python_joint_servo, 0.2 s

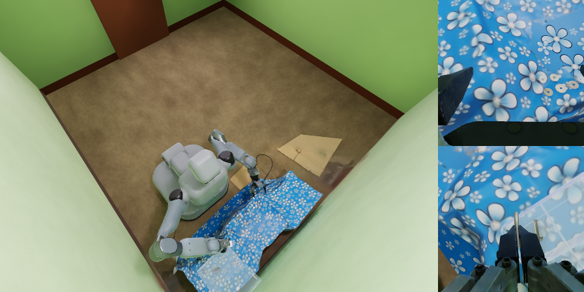R joints -111 -50 54 121 98 -24 -4, 391 -134 112, 17 30 -94, 87 -49 0, 3. L joints 121 -72 -71 -135 -26 29 34, 295 320 108, 77 -26 -59, -29 -96 4, 101. Camera 440 -253 1860, -36 31 -88, 66 76 0
right.servo_j([-1.940, -0.868, 0.935, 2.105, 1.717, -0.427, -0.061])
right.gripper.move(0.003)
left.servo_j([2.117, -1.249, -1.235, -2.350, -0.451, 0.511, 0.585])
left.gripper.move(0.101)

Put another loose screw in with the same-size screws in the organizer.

right.servo_j([-1.935, -0.874, 0.885, 2.087, 1.691, -0.391, -0.078])
right.gripper.move(0.000)
